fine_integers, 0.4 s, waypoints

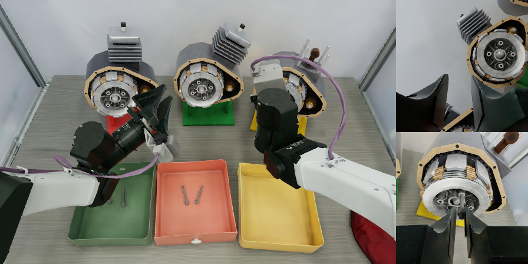R 480 -196 205, 95 -26 -18, -16 -89 43, 9. L 450 78 247, 61 -76 23, -9 -35 -93, 31. Camera 4 0 709, 60 1 -80, 2 -100 0
48041,-19634,20536,21078,1913,16594,912,44990,7850,24670,-8415,15791,-22113,3127

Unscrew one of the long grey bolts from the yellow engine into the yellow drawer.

47767,-19382,20443,20539,3267,15741,0,45001,7847,24707,-8415,15792,-22114,3154
